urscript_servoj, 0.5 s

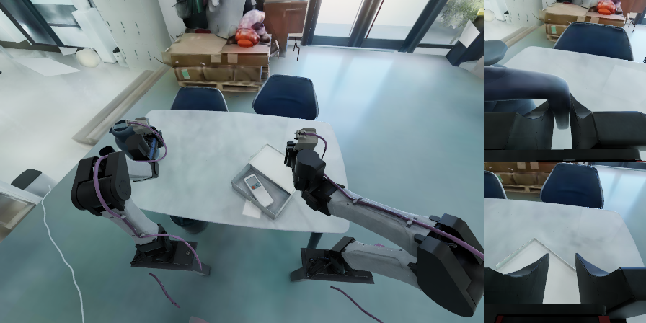R joints 39 69 34 27 39 3, 347 -162 218, 99 -1 -10, 0 -100 2, 38. L joints 18 101 40 61 7 -2, 468 438 166, 98 19 1, 19 -98 4, 18. Camera -97 -16 744, 58 7 -81, 6 -100 -4
servoj([0.6888, 1.2095, 0.6015, 0.4749, 0.6886, 0.0606]) # right
rq_move(145) # right
servoj([0.3133, 1.7579, 0.7052, 1.0572, 0.1177, -0.0400]) # left
rq_move(203) # left

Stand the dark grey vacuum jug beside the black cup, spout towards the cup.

rq_move(144) # right
servoj([0.3262, 1.8608, 0.6805, 1.1560, 0.1501, -0.0463]) # left
rq_move(255) # left
